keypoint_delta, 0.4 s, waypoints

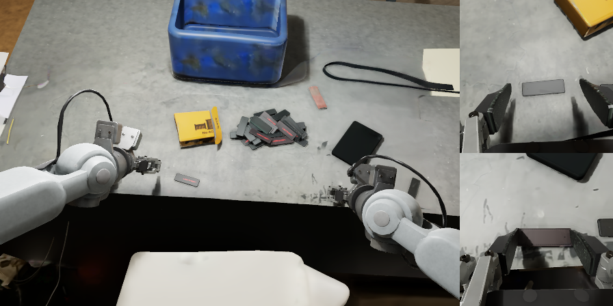R 315 839 446, 6 83 56, 99 0 -11, 62. L -189 806 507, 11 82 56, 98 0 -20, 77. Camera 850, 3 83 55, 100 -4 0

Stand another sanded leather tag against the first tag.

R500482501507498503492498504 L501503499493500502501500497
